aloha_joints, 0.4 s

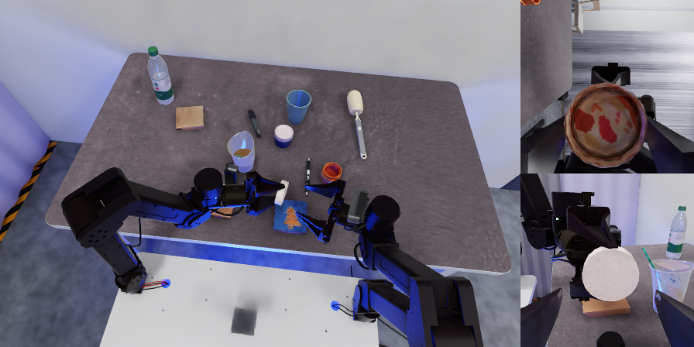R joints 7 63 9 54 -68 -2, 208 -121 176, 26 97 -1, 97 -26 0, 80. L joints -45 95 31 62 34 -90, 223 -54 173, 20 -98 -1, 2 -1 100, 64. Camera -159 -29 879, 52 3 -85, 11 -99 3
[-0.788, 1.650, 0.537, 1.087, 0.585, -1.578, 0.70, 0.125, 1.103, 0.164, 0.938, -1.189, -0.026, 0.88]

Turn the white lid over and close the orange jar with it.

[-0.789, 1.649, 0.537, 1.088, 0.586, -1.578, 0.59, 0.281, 1.214, 0.197, 1.017, -1.029, -0.025, 0.88]
